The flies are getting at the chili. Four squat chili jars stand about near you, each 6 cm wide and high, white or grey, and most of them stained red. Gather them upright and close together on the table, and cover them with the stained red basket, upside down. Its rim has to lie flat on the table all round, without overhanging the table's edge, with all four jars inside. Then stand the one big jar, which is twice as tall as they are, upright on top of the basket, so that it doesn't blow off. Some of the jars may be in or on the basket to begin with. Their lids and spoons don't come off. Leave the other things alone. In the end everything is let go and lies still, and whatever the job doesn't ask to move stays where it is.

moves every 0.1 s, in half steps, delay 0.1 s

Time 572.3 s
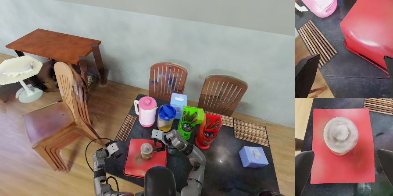C548 R513720357436576510514499599080e568697326 L458750363558556559550533420081e447727294

hold
hold
hold
hold
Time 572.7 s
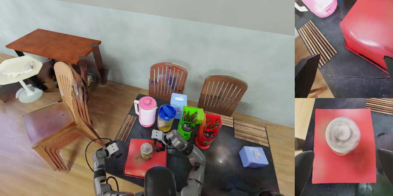C548 R512720356436576509513500599080e568697326 L458750363558556559550533420081e447727294

hold
hold
hold
hold
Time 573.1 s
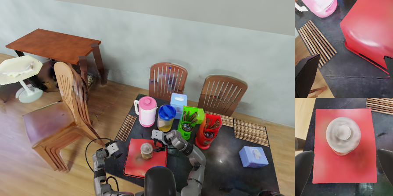C548 R513720356436576509514500599080e569697326 L458750363558556559550533420081e447727294

hold
hold
hold
hold
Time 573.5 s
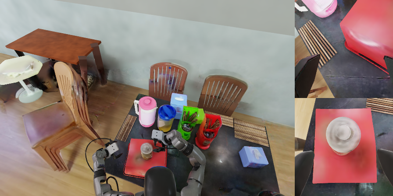C548 R513720356436576509514500599080e569697326 L458750363558556559550533420081e447727294

hold
hold
hold
hold
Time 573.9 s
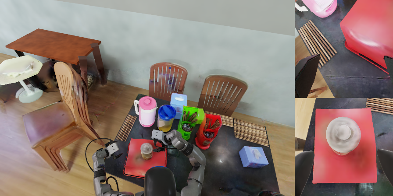C548 R513720356436576509514500599080e569697326 L458750363558556559550533420081e447727294

done
